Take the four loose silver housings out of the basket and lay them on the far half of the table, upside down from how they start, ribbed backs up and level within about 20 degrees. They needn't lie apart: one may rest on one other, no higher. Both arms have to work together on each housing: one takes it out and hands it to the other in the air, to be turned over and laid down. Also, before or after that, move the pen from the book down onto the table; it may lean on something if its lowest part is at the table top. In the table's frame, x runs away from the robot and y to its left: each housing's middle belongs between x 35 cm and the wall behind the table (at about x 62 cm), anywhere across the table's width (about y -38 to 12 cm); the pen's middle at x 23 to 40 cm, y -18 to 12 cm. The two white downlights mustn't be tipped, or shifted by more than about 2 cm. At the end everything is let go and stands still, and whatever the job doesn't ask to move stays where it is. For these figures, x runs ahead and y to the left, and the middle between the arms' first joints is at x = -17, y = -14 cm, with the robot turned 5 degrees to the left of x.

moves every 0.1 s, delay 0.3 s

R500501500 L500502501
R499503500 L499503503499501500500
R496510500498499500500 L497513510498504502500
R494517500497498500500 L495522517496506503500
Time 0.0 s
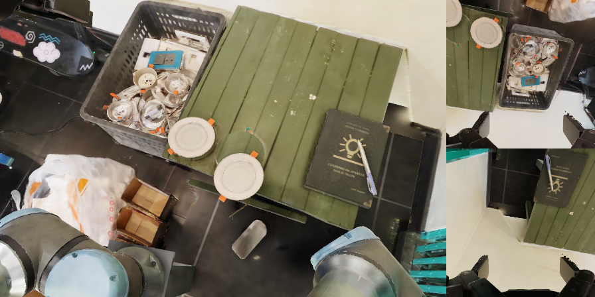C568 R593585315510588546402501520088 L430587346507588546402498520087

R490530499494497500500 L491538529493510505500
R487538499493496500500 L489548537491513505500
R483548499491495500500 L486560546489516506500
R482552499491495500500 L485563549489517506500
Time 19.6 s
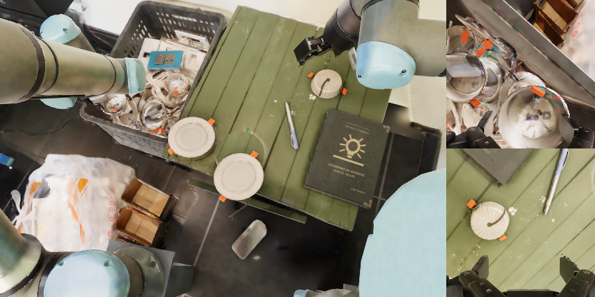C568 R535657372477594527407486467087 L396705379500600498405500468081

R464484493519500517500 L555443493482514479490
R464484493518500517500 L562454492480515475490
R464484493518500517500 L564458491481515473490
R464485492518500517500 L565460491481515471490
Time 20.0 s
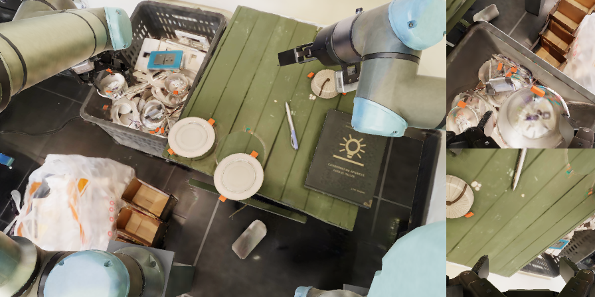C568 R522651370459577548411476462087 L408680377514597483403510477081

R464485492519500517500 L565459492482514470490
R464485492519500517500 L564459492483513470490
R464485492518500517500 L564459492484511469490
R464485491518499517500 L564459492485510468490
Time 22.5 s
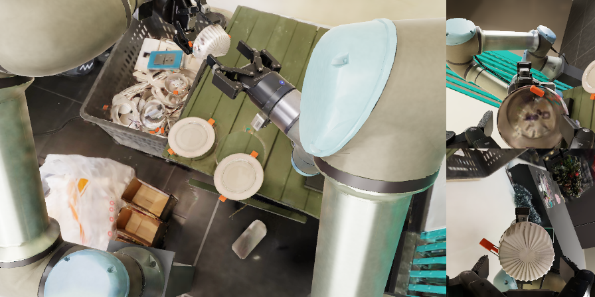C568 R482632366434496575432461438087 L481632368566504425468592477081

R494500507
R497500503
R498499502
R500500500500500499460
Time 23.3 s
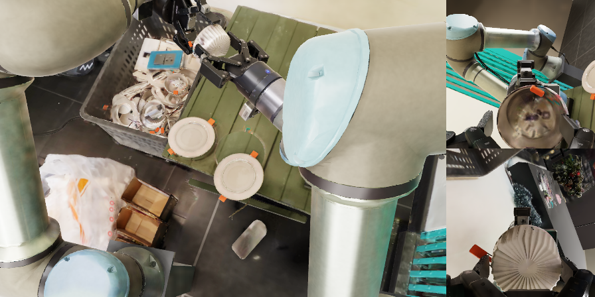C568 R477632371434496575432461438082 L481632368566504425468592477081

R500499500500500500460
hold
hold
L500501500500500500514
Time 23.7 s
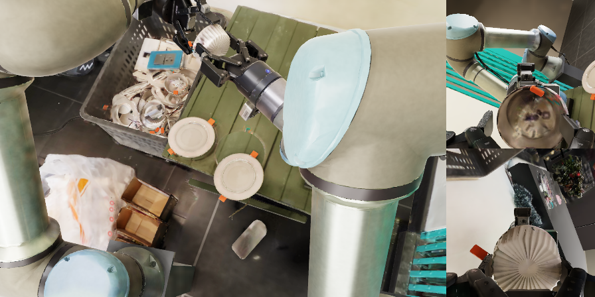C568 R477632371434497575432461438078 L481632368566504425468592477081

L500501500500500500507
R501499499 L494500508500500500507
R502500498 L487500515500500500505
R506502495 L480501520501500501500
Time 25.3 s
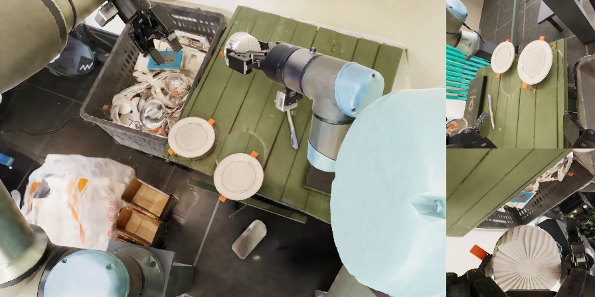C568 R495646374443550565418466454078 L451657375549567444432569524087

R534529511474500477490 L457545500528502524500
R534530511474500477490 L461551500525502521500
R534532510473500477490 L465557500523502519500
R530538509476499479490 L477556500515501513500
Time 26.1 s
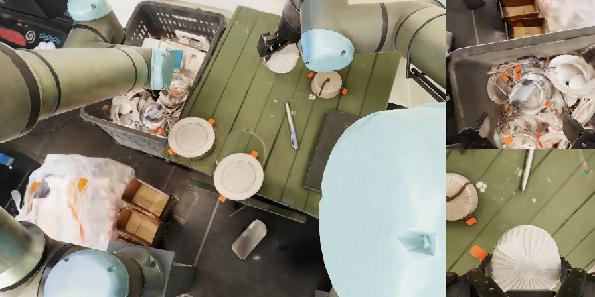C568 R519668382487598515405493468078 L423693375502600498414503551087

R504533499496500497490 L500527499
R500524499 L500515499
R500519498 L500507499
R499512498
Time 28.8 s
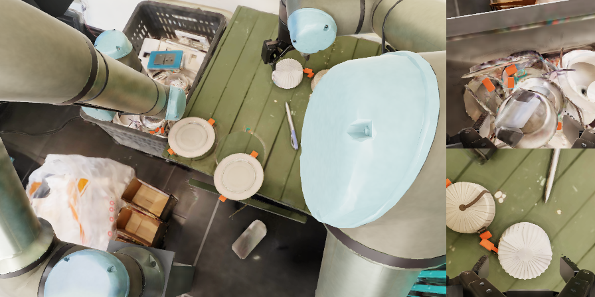C568 R525677384500600499405500468087 L423718375500600501414500551087

R500495500 L500506500
L499504500
L499502500
hold
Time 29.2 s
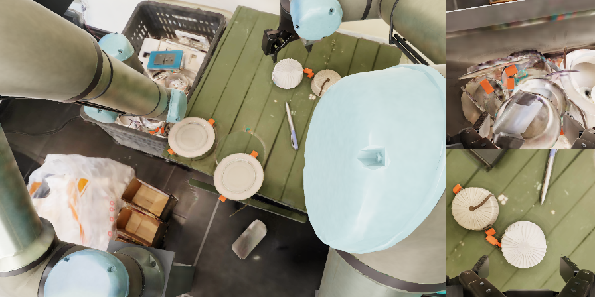C568 R525670384500600499405500468087 L423720375500600501414500551087

hold
R499496500501500501500 L500501500500500500460
R499494500 L500500500500500500460
R497488499503500503500 L500500500500500500460
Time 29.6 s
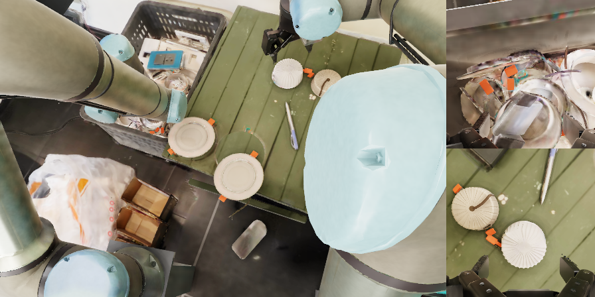C568 R525670384500600499405500468087 L423721375500600500414500551087

R496485497504500503500 L500500499499500500460
R491479495508500507500 L500497499499500500460
R488478494510500509500 L500493499500500500460
R484479492514500513500 L500474500
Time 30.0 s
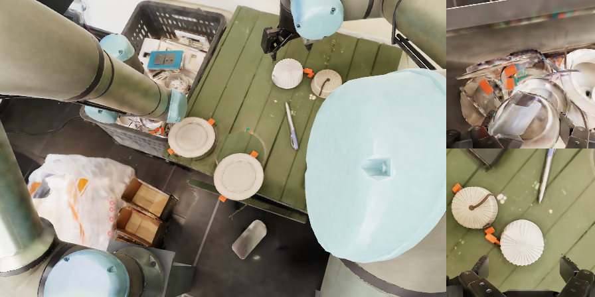C568 R524667384498600502405499468087 L422721375500600501414500551074

R482482491516500514500 L500457500
R480484489518500516500 L503440501499500499490
R479483489518500517500 L505436500497500498490
R479483488519500517500 L514428500493499493490
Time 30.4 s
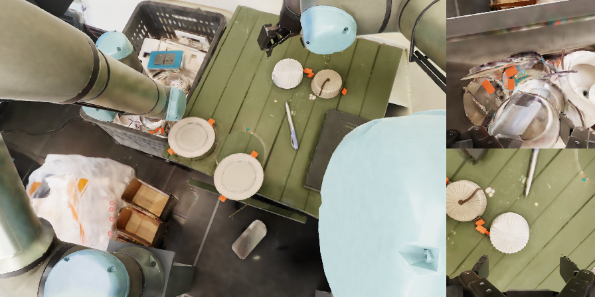C568 R519660381486598516406492468087 L422716375500600500414500551074

R478482488519501517500 L521424498489499489490
R479483488519501517500 L532432497483498484490
R479482488519500517500 L538443496479498481490
R479483488519500517500 L543454495476498479490
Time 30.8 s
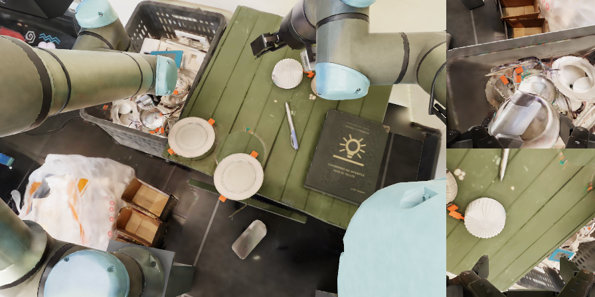C568 R511654377467587537409481464087 L425693374504600494414507551074

R478482488519500517500 L544458495476498479490
R478484488518500517500 L545460495475499479490
R479484487518500517500 L545460495475498479490
R479484487518500517500 L544459495475499478490
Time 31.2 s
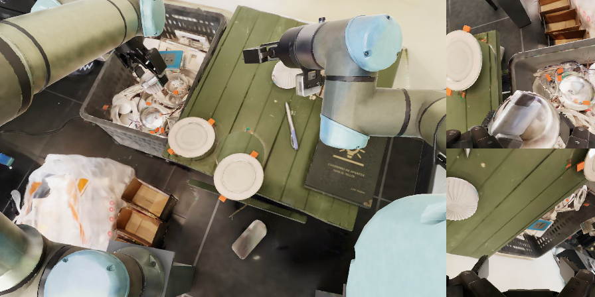C568 R503647373451566557414471459087 L439672373527591469418539542074

R479484487518500517500 L544459495475498479490
R479485488518500517500 L544458496475499479490
R479485488518500517500 L544459496474499479490
R482487489516500515500 L544460496475499479490
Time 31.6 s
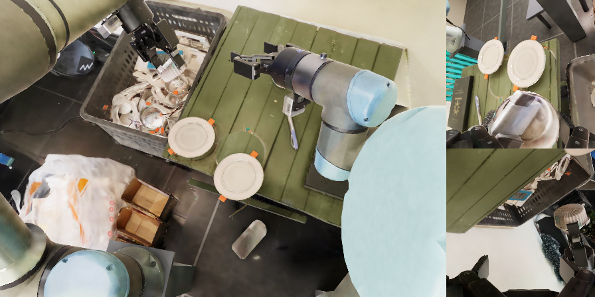C568 R495641369440539569421465451087 L455658370549566444432570523074

R484487490514500513500 L542461497475499480490
R488491492510500510500 L536466497479500484490
R490493494508500508500 L530472498483500486490
R494497497505500504500 L520483498489500491490
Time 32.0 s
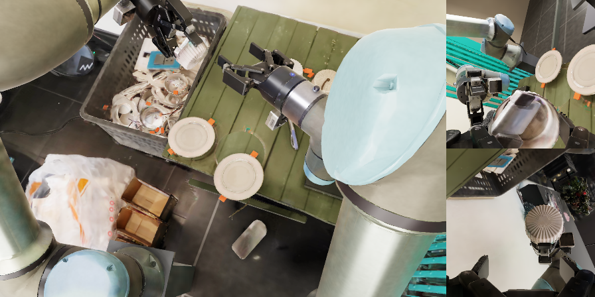C568 R488635364435510575428461442087 L470643369563530428453588496074

R496498499503500503500 L513490499493500494490
L505496500498500498490
L503499500
hold
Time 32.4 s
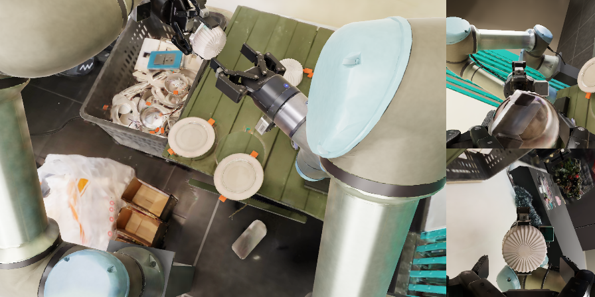C568 R485632362434497575431461439087 L480633368566505425467592478074

hold
hold
hold
hold
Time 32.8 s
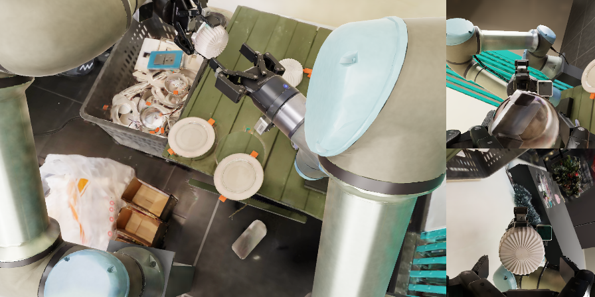C568 R485632362434496575432461438087 L481633368566504425469592477074

hold
R497501504
R494501508
R488502515
R485502519
R485501518
R488500514
R492500508
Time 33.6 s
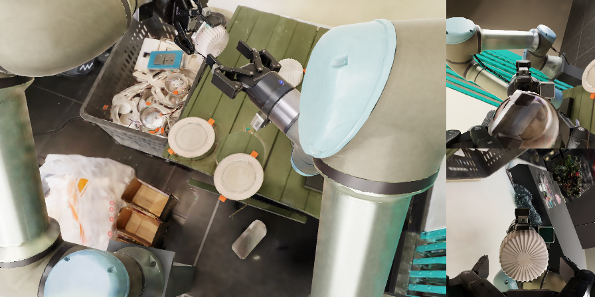C568 R482633366434496575432461438087 L481633368566504425469592477074

R494500506
R497500503
R498500502
R500500500500500500460
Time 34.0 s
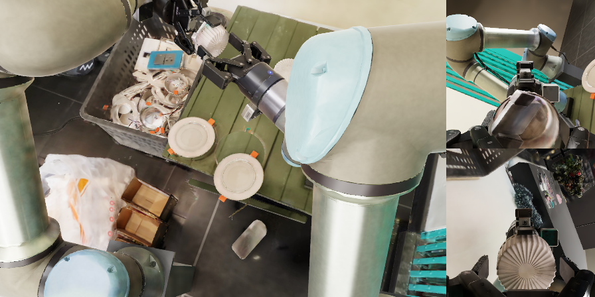C568 R478633371434496575432461438087 L481633368566504425469592477074

R500500500500500500460
R500500499500500500460
R501500500500500500460
R501500500500500500460
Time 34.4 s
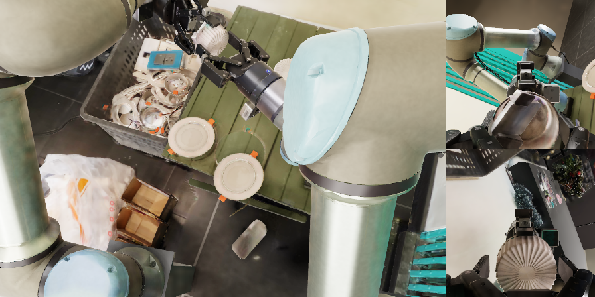C568 R477633371434496575432461438078 L481633368566504425469592477074

R501500500500500500460
hold
hold
L499499500499500500514
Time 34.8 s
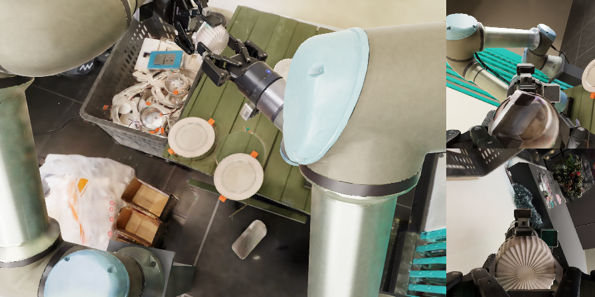C568 R477633371434496575432461438071 L481633368566504425469592477074

L499500500499500500513
R502500499 L492499508500500500513
R502501498 L487501516500500500509
R505501495 L481502522501500502500
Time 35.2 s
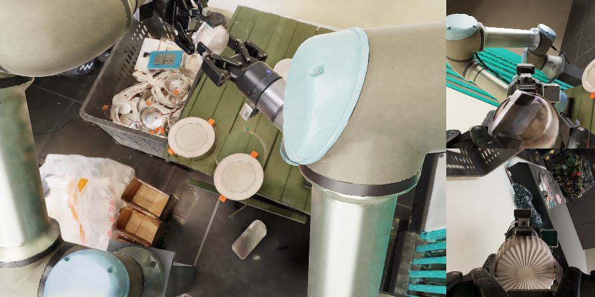C568 R477633371434496575432461438071 L481632368566503425469592477076

R506500493500500499490 L480505522500500503500
R508504495496500496490 L481513519504499511500
R507506498493500493490 L482522515506499517500
R508514505487499488490 L480533513510497528500
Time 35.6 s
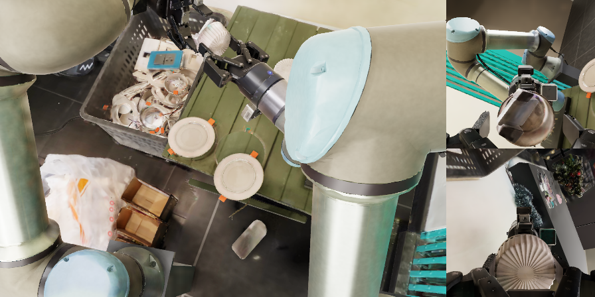C568 R478633370434496575432460439071 L476632373566505425467592477087

R509518510483499485490 L475538515512495533500
R511523514479499480490 L472544517514491538500
R512525515477500478490 L471544518515490538500
R512527515475500477490 L471545519516487537500
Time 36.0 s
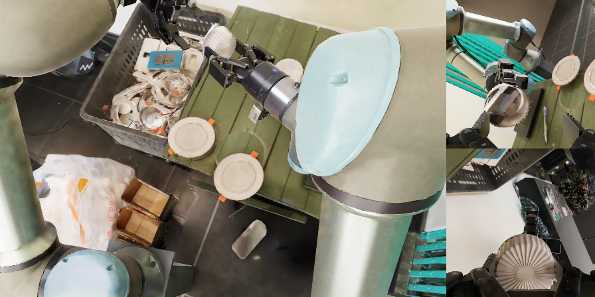C568 R481637371435512575428461443071 L469641378563527427446583484087

R511527515475500477490 L471544519516486536500
R512526515475500477490 L472545518518484535500
R512526515475499477490 L471544519519483534500
R512525515475500478490 L471545519521482532500
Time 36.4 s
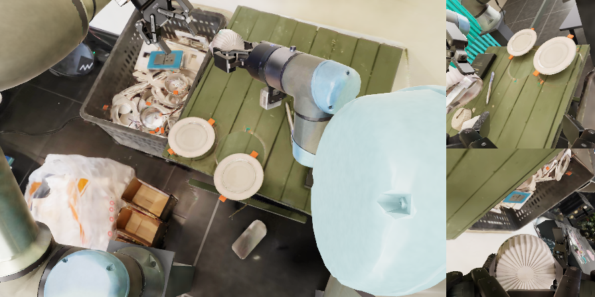C568 R486647376443550565418466455071 L458657385549567444415552488087

R512526515475499478490 L471545519522481530500
R513527515475500477490 L475552517521482526500
R513528515475499477490 L477557515520483522500
R511534514477500479490 L485557511514488514500
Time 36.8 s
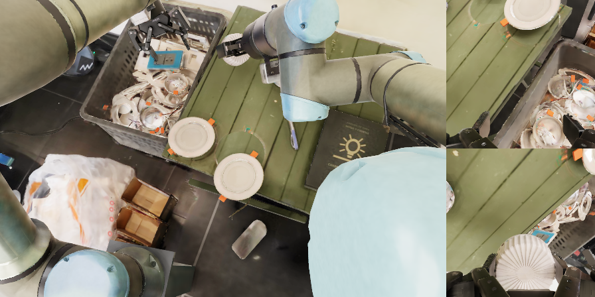C568 R491657381462582543410477464071 L448674392524593473404517476087

R510540513478500481490 L490553506509493509500
R507542510484500486490 L496546502503497503500
R506539507488500489490 L498543500
R502535503494500495490 L500535499
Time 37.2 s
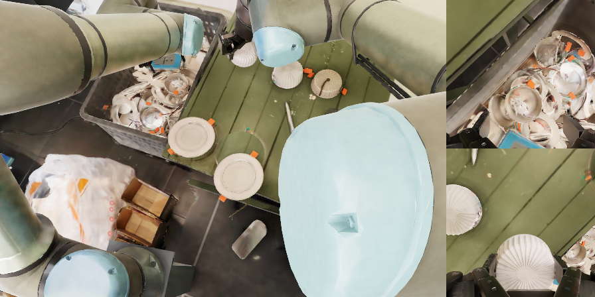C568 R495669386487598514405493468071 L440693397502600498408501460087

R501531502497500497490 L500529499
R499522501 L500516499
R499516500 L501509499
R499510500 L501503499
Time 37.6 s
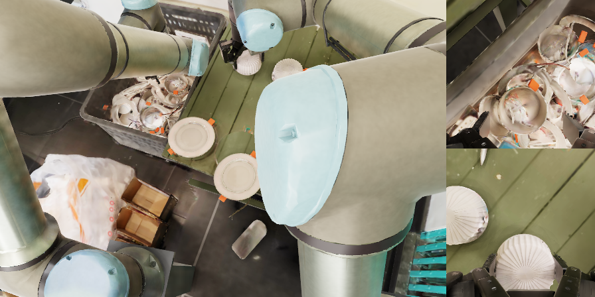C568 R498682389500600500405500469071 L439707398500600500409500459087

R499508500 L501502499
R499505500
R499502500
hold
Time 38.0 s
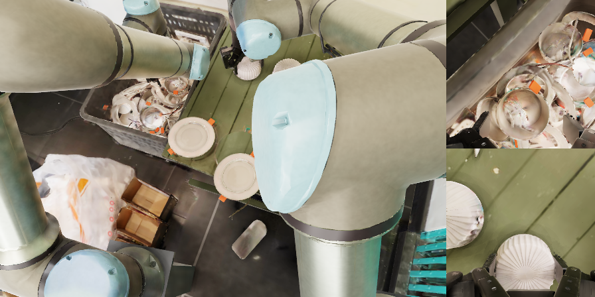C568 R498688389500600500405500469071 L439709398500600500409500459087

hold
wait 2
R500500500500500500517 L500504501
R500500500500500500517 L500508502
R500494500500500500517 L500514504
